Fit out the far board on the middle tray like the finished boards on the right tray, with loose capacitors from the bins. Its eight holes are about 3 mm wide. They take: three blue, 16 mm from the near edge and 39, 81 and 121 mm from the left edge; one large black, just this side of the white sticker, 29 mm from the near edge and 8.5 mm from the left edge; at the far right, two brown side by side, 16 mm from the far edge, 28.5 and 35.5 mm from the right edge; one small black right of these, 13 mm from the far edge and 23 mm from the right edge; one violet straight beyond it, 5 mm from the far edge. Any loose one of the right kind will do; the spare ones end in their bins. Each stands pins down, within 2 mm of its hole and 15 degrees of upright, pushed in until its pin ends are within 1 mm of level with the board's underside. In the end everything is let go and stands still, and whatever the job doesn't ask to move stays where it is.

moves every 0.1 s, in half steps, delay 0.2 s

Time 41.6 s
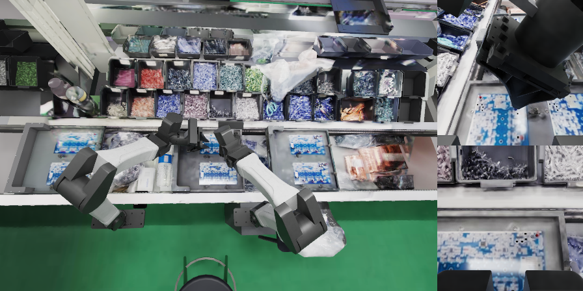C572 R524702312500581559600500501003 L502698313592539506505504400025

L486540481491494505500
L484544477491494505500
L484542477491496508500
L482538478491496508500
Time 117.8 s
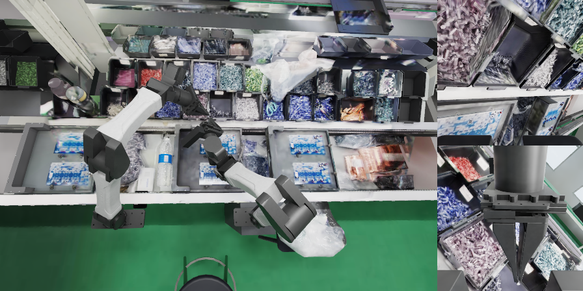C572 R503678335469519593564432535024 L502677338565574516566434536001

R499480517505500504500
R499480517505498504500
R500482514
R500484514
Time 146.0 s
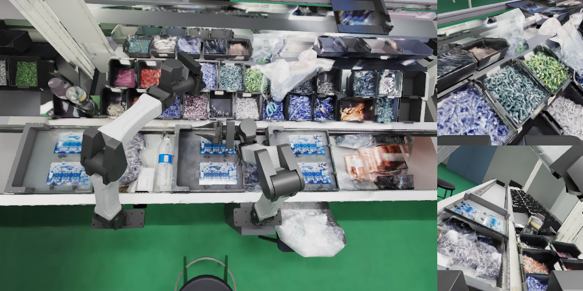C572 R490676322400496500501454589024 L497674370569538562569492428002

R493512497 L472424466542526495498
R494510499 L471426464543526494498
R494510499 L469430461545524496498
R496506500 L469432458545524496498
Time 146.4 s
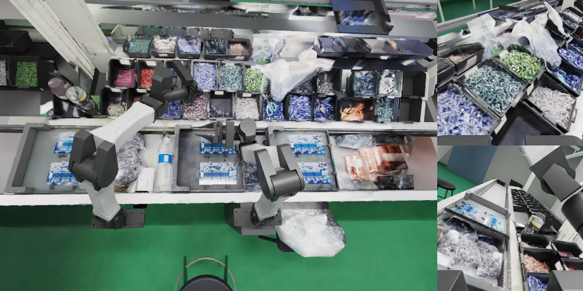C572 R490676322400496499501455589024 L495675362581530551554498416002

R497500502 L468434456545524496498
R498496504 L467434455546524495498
R499496503 L468438452545522493498
L469444451545522493498
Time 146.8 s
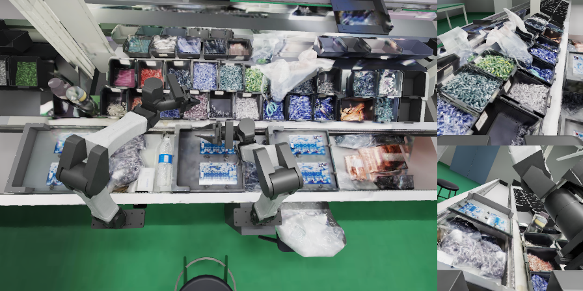C572 R489678321400497498499456590024 L492676351590522538538507408002

L470450448543522494498
L467454447546520495498
L467456447546520495498
L469458451545518493498
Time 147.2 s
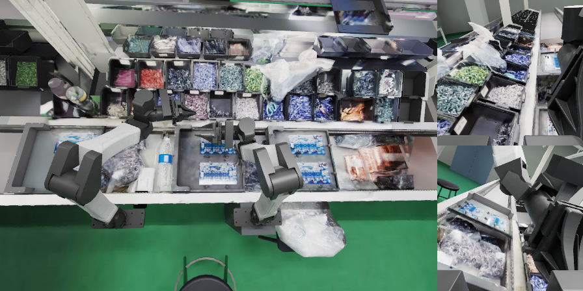C572 R489677321400497498499455589024 L488678339596514524521518404002

L478454476539510495498
L481460484535506495498
L482462490535504495498
L480464491532502494498
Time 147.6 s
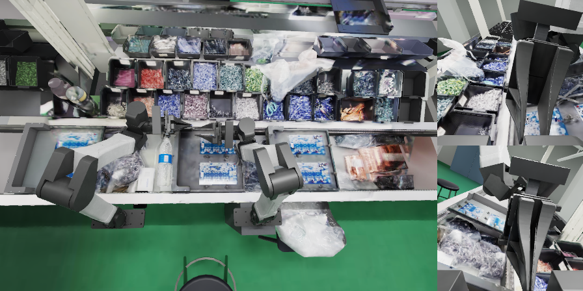C572 R489677321400497498499455589024 L485680327599509511508528404002

L483462499530500495498
L484462508528496497498
L486460516528494497498
L489458521527492495498
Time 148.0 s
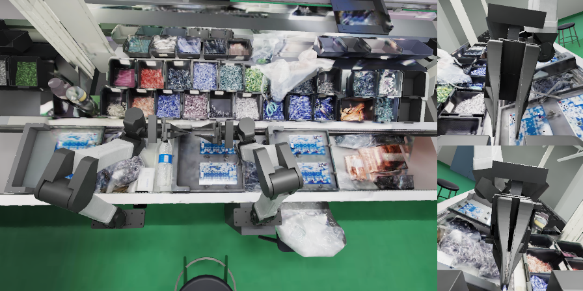C572 R489677321400497498499455589024 L483683321600507503501532405002

L490460522526490496498
L489464523524490497498
L489466528522488498498
L489466532524486497498
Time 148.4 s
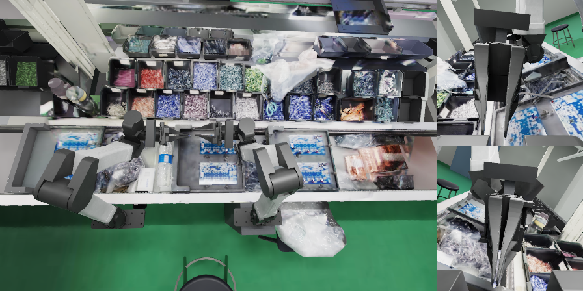C572 R489677321400497498499455589024 L482683318600506500498535406002

L492464536522486498498
L493466537520486497498
L492464540518484498498
L492466540518484498498
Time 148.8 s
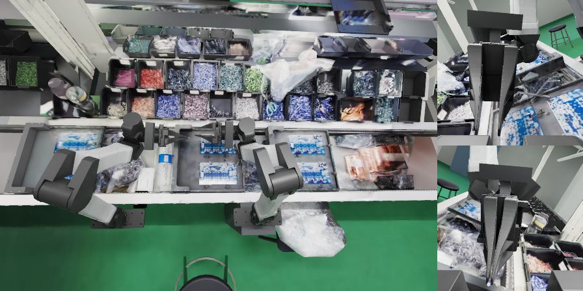C572 R489677321400497498499455589024 L482684317600505498497537407002

L492466540518484498498
L494466539516484499498
L494468536516484499498
L497468533515486498498
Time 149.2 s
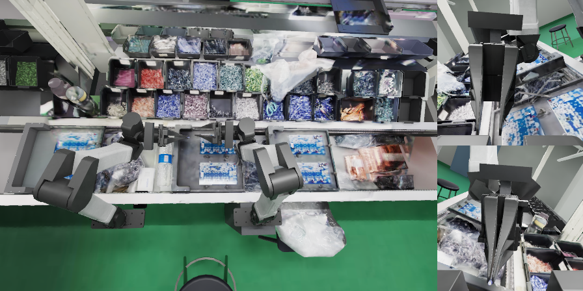C572 R489677321400497498499455589024 L482684317600505499497538408002

L498474527511490498498
L500484519504494500498
L502488511
L501490506
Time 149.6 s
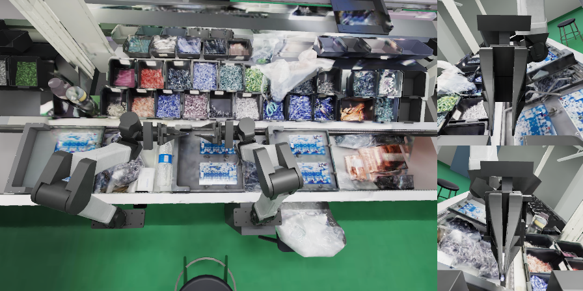C572 R489677321400497498499455589024 L481681320600505504502543410002

L501496502
hold
hold
hold
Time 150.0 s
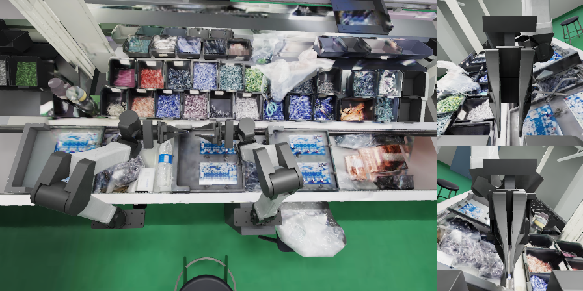C572 R489677321400497498499455589024 L481679322600504506503544410002

R498500501
R496500500
R486498500
R478498499
R478496499
R483496503
R484496505
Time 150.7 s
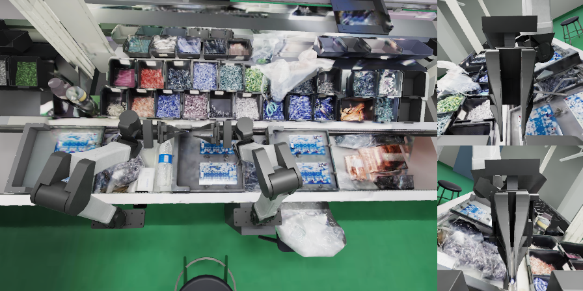C572 R487678321400497496497456590024 L481679322600504506503544410002

R482496504
R483496506
R485496507
R485496507502504503500
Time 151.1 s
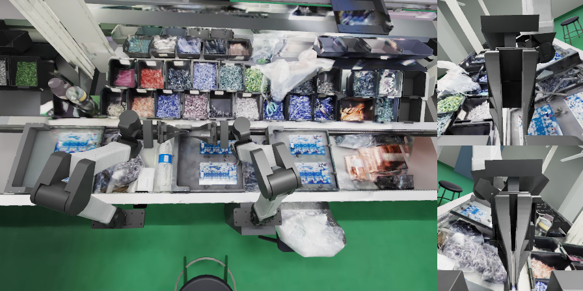C572 R484677320400497495497456590024 L481679322600504506503544410002

R490498506
R491500505
R496498505
R496494505
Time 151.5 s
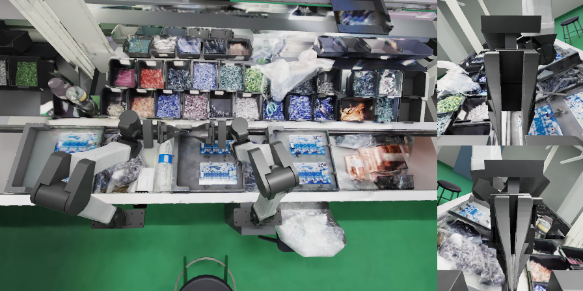C572 R483677320400496495497455589024 L481679322600504506503544410002

R496494505
R497494502
R497496502
hold
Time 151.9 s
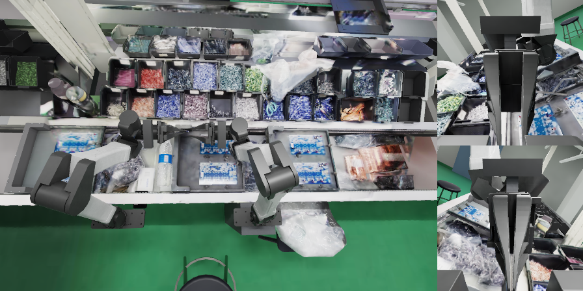C572 R482677321400496496498455589024 L481679322600504506503544410002

hold
hold
hold
R500500500500500500475
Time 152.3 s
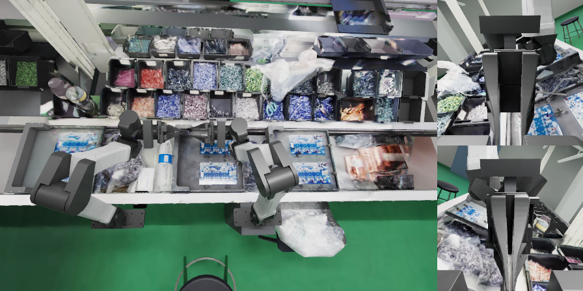C572 R482677321400496497499456590024 L481679322600504506503544410002

R500500500500500500475
R502500499500500500490
hold
hold
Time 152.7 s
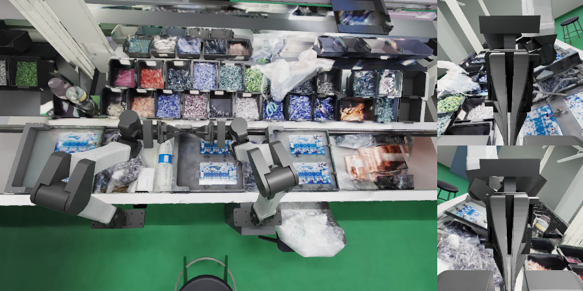C572 R482677321400496497499456590002 L481679322600504506503544410002

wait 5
L500500500500500500522
L500500500500500500522
L500500500500500500518
hold
hold
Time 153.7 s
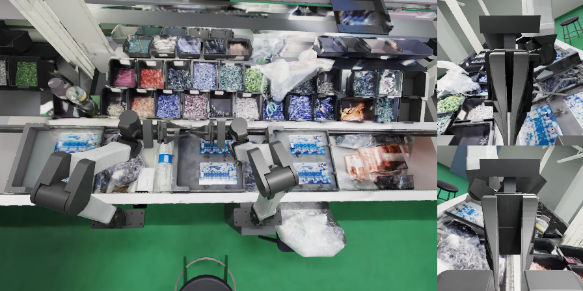C572 R482677321400496497499455589002 L481679322600504506503544410025

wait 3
R501500497
R508496497
R514494496
R521492499494504499498
R529488505492508498498
R526488519482516497498
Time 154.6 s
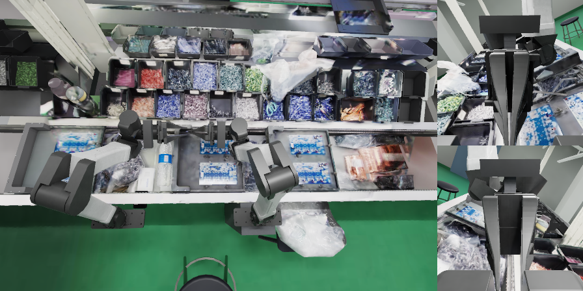C572 R482677321400496497499456590002 L481679322600504506503544410025

R518490533475522497498
R510496543469528496498
R510494557469536496498
R511486566472540496498
